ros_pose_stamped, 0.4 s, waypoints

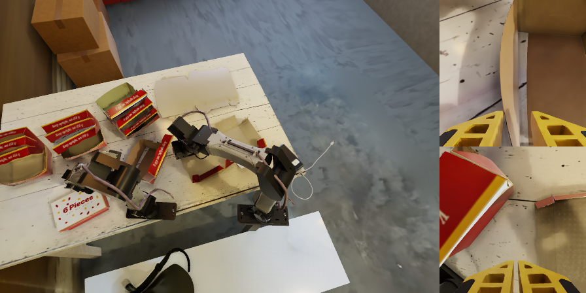R 208 116 159, 24 44 -87, 46 -84 -30, 2. L 166 362 66, 68 -31 -66, -26 -95 17, 20. Camera -195 -41 989, 46 0 -89, 3 -100 2
right_pose: {position: {x: 0.2082, y: 0.1155, z: 0.1588}, orientation: {x: -0.943, y: -0.207, z: -0.170, w: 0.196}}
right_gripper: {position: 0.0018}
left_pose: {position: {x: 0.1660, y: 0.3616, z: 0.0659}, orientation: {x: 0.907, y: -0.088, z: 0.390, w: 0.131}}
left_gripper: {position: 0.0202}

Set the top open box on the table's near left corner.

right_pose: {position: {x: 0.2080, y: 0.1155, z: 0.1588}, orientation: {x: -0.943, y: -0.207, z: -0.170, w: 0.196}}
right_gripper: {position: 0.0015}
left_pose: {position: {x: 0.1668, y: 0.3515, z: 0.0603}, orientation: {x: 0.906, y: -0.081, z: 0.388, w: 0.146}}
left_gripper: {position: 0.0205}
